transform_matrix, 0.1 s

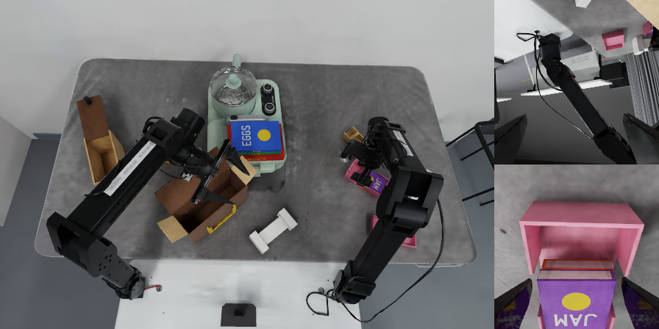R 358 -419 34, -14 -19 -97, 82 -57 0, 71. L 229 12 261, -34 -80 -49, 89 -44 12, 76. Camera 4 11 941, 39 -3 -92, 2 -100 4
right matrix: 0.551 0.824 -0.136 0.358 0.800 -0.567 -0.194 -0.419 -0.237 -0.002 -0.972 0.034; gripper: 0.071
left matrix: 0.311 0.888 -0.338 0.229 0.393 -0.445 -0.805 0.012 -0.865 0.118 -0.487 0.261; gripper: 0.076

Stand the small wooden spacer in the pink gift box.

right matrix: 0.526 0.841 -0.130 0.361 0.817 -0.542 -0.196 -0.418 -0.235 -0.003 -0.972 0.071; gripper: 0.072
left matrix: 0.311 0.888 -0.338 0.229 0.394 -0.444 -0.805 0.012 -0.865 0.117 -0.488 0.261
